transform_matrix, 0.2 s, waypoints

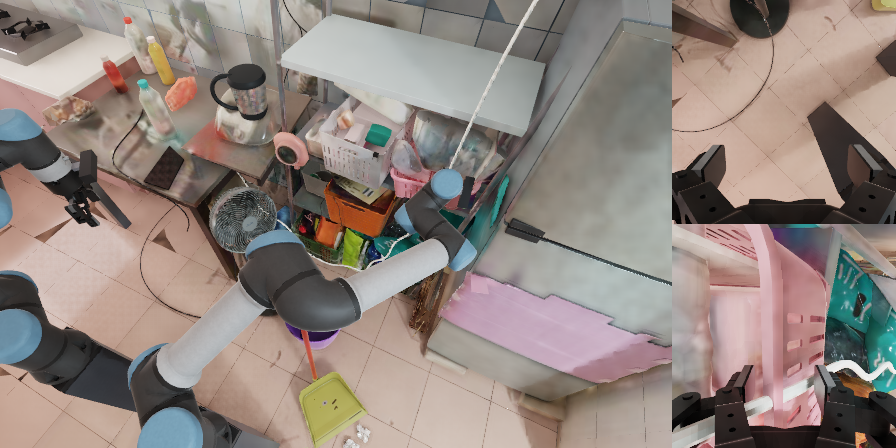R 925 -565 944, 63 5 -78, -77 -11 -63, 43. L 332 249 1072, 1 -1 -100, -68 -74 0, 85. Camera 113 -573 1789, 52 25 -81, 43 -90 0
right matrix: 0.115 -0.769 0.628 0.925 -0.993 -0.111 0.046 -0.565 0.035 -0.629 -0.777 0.944; gripper: 0.043
left matrix: 0.737 -0.676 0.010 0.332 -0.676 -0.737 -0.010 0.249 0.014 0.001 -1.000 1.072; gripper: 0.085

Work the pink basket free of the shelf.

right matrix: 0.120 -0.769 0.628 0.928 -0.992 -0.115 0.048 -0.562 0.036 -0.629 -0.777 0.942
left matrix: 0.737 -0.676 0.009 0.332 -0.676 -0.737 -0.010 0.250 0.014 0.001 -1.000 1.072
